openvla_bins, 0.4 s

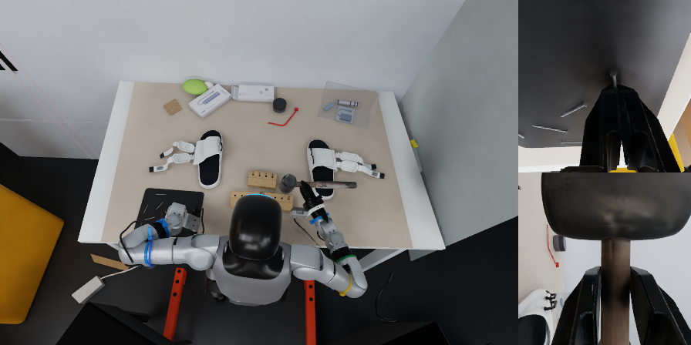R 152 42 1006, -43 -85 30, 9 -37 -92, 20. L -317 194 1051, -33 41 85, -16 87 -47, 1. Camera 1037, 2 -48 -88

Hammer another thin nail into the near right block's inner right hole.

127 127 128 127 128 128 0 157 99 99 148 180 67 0
